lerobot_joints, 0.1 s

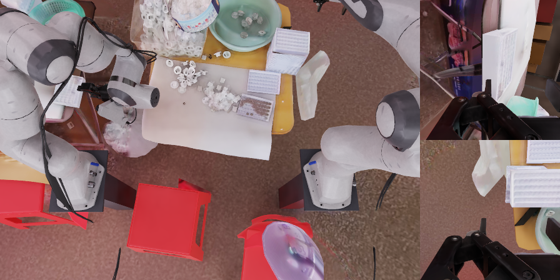R joints -3 -19 9 -128 2 109 13, 448 -417 341, -1 0 -100, 17 99 0, 74. L joints -26 22 -14 -152 66 107 -93, 305 467 45, 25 88 -39, 1 41 91, 68. Camera -246 -28 1251, 28 0 -96, -1 -100 0
{"right_j1.pos": -2.5, "right_j2.pos": -19.3, "right_j3.pos": 8.8, "right_j4.pos": -128.5, "right_j5.pos": 2.2, "right_j6.pos": 109.3, "right_j7.pos": 13.1, "right_grip.pos": 85, "left_j1.pos": -25.5, "left_j2.pos": 21.6, "left_j3.pos": -14.4, "left_j4.pos": -152.1, "left_j5.pos": 65.9, "left_j6.pos": 106.5, "left_j7.pos": -92.9, "left_grip.pos": 78}

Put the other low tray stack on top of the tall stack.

{"right_j1.pos": -2.5, "right_j2.pos": -19.3, "right_j3.pos": 8.8, "right_j4.pos": -128.5, "right_j5.pos": 2.2, "right_j6.pos": 109.3, "right_j7.pos": 13.1, "right_grip.pos": 84, "left_j1.pos": -29.7, "left_j2.pos": 34.1, "left_j3.pos": -13.3, "left_j4.pos": -148.2, "left_j5.pos": 73.5, "left_j6.pos": 100.9, "left_j7.pos": -96.2, "left_grip.pos": 78}
